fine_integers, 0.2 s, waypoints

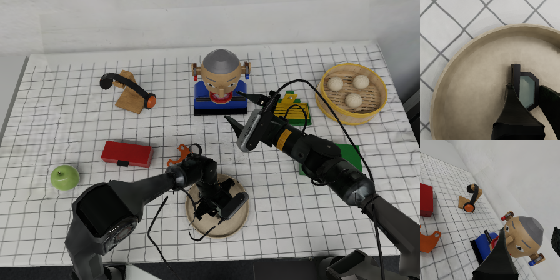R 354 -55 307, 71 67 -21, 63 -47 62, 58. L 177 -11 21, -27 -22 -94, -68 73 2, 31. Camera 4 3 857, 44 1 -90, -3 -100 -3
35356,-5452,30711,-18149,-15931,-19445,5755,17713,-1141,2058,10329,-26027,1542,3126

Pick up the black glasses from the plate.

32731,-4945,32628,-15590,-17418,-20640,5796,17973,-1337,6571,10449,-25829,1854,2452
